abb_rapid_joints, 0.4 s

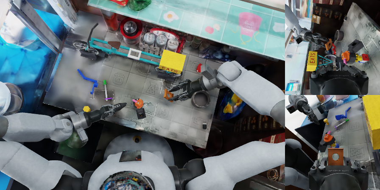R joints 68 35 -141 104 85 -2 -57, 335 -188 144, -14 76 -63, 88 -20 -43, 47. L joints 122 46 -24 -134 11 4 -50, 298 33 164, 32 -90 -30, -26 22 -94, 20. Camera 160 -41 1182, 17 -1 -98, -6 -100 0
T_ROB_R: MoveAbsJ [68.5,34.8,-140.6,103.9,84.9,-2.0,-56.8], vmax, fine, tool0;
T_ROB_R: g_MoveTo 47.5;
T_ROB_L: MoveAbsJ [122.1,46.3,-23.8,-133.9,10.7,3.9,-49.9], vmax, fine, tool0;
T_ROB_L: g_MoveTo 19.7;

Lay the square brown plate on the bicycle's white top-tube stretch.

T_ROB_R: MoveAbsJ [54.9,33.6,-130.8,99.6,88.9,9.1,-66.1], vmax, fine, tool0;
T_ROB_R: g_MoveTo 34.1;
T_ROB_L: MoveAbsJ [133.0,45.0,-31.1,-123.9,19.0,-7.4,-60.3], vmax, fine, tool0;
T_ROB_L: g_MoveTo 51.0;
